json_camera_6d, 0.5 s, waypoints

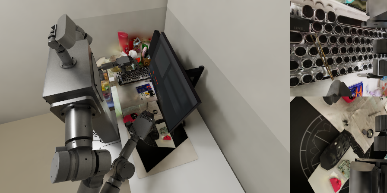R -16 178 891, -1 31 95, -86 49 -17, 60, tips -61 -57 143, -75 -126 141, -50 -143 139, -6 -90 63. L -107 -212 1210, 29 77 57, 73 -56 39, 47, tips -57 82 129, -64 135 124, -41 159 128, -11 105 32. Camera 973, 0 -57 -82
{"right": {"position": [-0.016, 0.178, 0.891], "rotation": [0.516, 0.814, -0.266, -0.856, 0.489, -0.167], "gripper": 0.060, "thumb": [-0.061, -0.057, 0.143], "index": [-0.075, -0.126, 0.141], "middle": [-0.050, -0.143, 0.139], "ring": [-0.006, -0.090, 0.063]}, "left": {"position": [-0.107, -0.212, 1.210], "rotation": [-0.620, -0.309, 0.721, 0.731, -0.562, 0.388], "gripper": 0.047, "thumb": [-0.057, 0.082, 0.129], "index": [-0.064, 0.135, 0.124], "middle": [-0.041, 0.159, 0.128], "ring": [-0.011, 0.105, 0.032]}}

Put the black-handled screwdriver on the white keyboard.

{"right": {"position": [-0.016, 0.178, 0.891], "rotation": [0.517, 0.814, -0.266, -0.856, 0.489, -0.166], "gripper": 0.062, "thumb": [-0.061, -0.057, 0.143], "index": [-0.075, -0.125, 0.141], "middle": [-0.050, -0.143, 0.139], "ring": [-0.006, -0.090, 0.064]}, "left": {"position": [-0.102, -0.210, 1.206], "rotation": [-0.589, -0.344, 0.731, 0.764, -0.531, 0.366], "gripper": 0.056, "thumb": [-0.057, 0.079, 0.131], "index": [-0.066, 0.139, 0.126], "middle": [-0.043, 0.164, 0.129], "ring": [-0.011, 0.105, 0.032]}}
